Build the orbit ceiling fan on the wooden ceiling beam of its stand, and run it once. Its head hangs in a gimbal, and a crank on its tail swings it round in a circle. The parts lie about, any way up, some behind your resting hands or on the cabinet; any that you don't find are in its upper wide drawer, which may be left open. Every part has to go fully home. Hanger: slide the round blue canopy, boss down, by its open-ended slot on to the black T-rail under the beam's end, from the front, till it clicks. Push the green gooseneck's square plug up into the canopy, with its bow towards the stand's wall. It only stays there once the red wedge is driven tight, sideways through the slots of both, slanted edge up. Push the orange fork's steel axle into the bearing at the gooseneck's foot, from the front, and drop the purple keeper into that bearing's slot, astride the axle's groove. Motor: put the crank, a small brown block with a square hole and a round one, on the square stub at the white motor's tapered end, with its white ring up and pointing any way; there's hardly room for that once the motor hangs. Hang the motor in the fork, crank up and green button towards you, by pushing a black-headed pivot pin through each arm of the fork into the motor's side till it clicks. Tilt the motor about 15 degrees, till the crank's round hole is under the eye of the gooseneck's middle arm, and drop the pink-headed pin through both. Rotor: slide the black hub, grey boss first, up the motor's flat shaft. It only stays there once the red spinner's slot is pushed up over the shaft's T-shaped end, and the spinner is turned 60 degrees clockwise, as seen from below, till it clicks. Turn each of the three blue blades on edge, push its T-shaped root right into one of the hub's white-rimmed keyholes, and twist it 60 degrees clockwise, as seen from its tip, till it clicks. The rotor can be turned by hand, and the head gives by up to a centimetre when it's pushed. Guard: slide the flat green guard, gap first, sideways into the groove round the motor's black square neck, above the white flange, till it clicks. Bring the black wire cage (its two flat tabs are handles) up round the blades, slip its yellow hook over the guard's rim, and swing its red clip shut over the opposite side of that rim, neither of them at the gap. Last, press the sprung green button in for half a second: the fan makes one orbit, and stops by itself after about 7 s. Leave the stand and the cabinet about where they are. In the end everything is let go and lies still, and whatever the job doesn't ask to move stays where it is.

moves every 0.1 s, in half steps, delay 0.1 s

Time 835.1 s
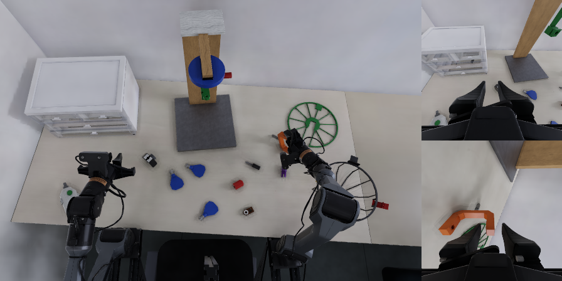C568 R581748356475557578466419548042 L425700318503560580600500497025

R502506504 L502504500
R502506504 L502504502
R502506504 L502504502
R502508502 L502504500
R502508502 L502504500
R500508502 L502504500
R500508502 L504504500
R502508502 L504504500
R502508502 L502504502
R502508502 L502504502
R502508502 L502504500
R504510502500500500500 L504504500
R506512502 L504504500
R506510502 L502504500
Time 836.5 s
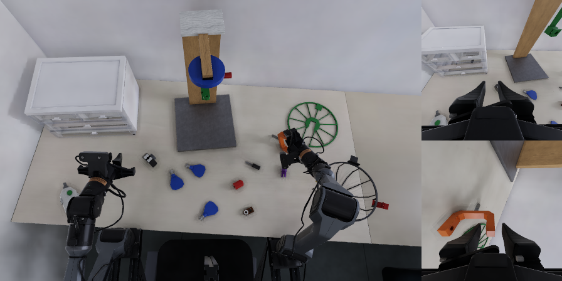C568 R581749356475557578466419548042 L425700318503560580600500497025

R502506502 L502504500
R502502502 L502504502
L502504502
L502504500
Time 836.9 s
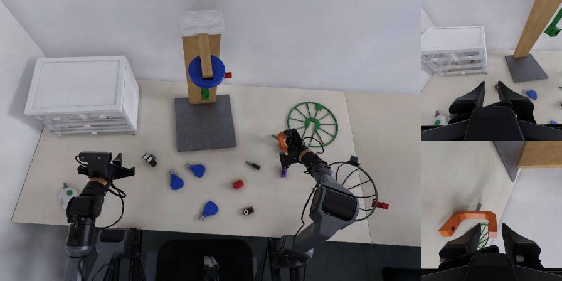C568 R582750356475557578466419548042 L425700318503560580600500497025

L502504500
L504504500
L504504500
L502504500
L502504502
L502504500
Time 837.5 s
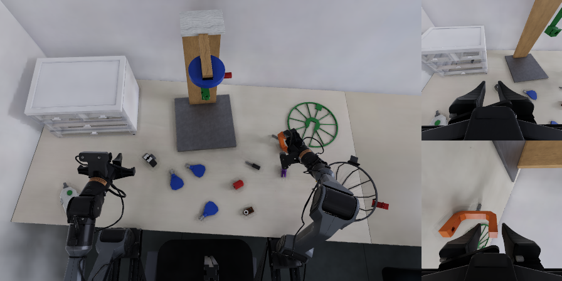C568 R582750356475557578466419548042 L425700318503560580600500497025

L504504500
L502504500
R500498502 L502504500
R500496502 L502504500
L504504502
L504504502
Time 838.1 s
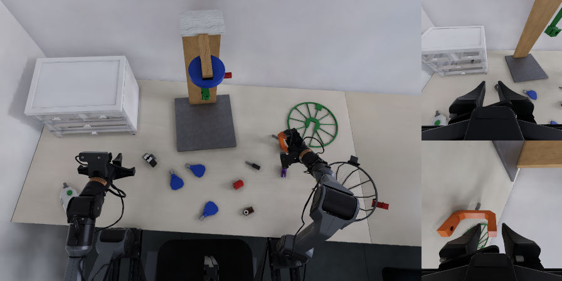C568 R582749357475556579466419547042 L425700318503560580600500497025

L502504500
L502504500
L502504500
L502504500
L502504500
